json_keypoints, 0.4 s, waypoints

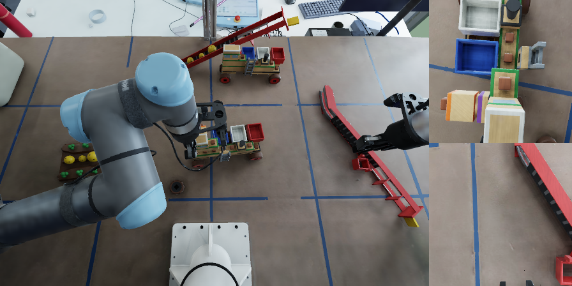R 337 -486 152, 0 9 -100, -5 -99 -9, 25. L 361 54 174, 1 -3 -100, -99 -12 -1, 32. Camera 184 -5 699, 32 -2 -95, -3 -100 1
{"right": {"points": [336.8, -496.9, 271.9, 338.4, -463.4, 154.5, 336.4, -508.0, 150.3]}, "left": {"points": [359.7, 56.5, 294.2, 335.1, 50.4, 174.1, 386.7, 56.7, 174.4]}}

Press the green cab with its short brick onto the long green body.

{"right": {"points": [302.9, -561.7, 212.8, 305.6, -538.4, 93.1, 302.3, -582.8, 92.6]}, "left": {"points": [356.2, 51.6, 284.0, 346.3, 51.3, 164.0, 366.5, 53.8, 164.1]}}
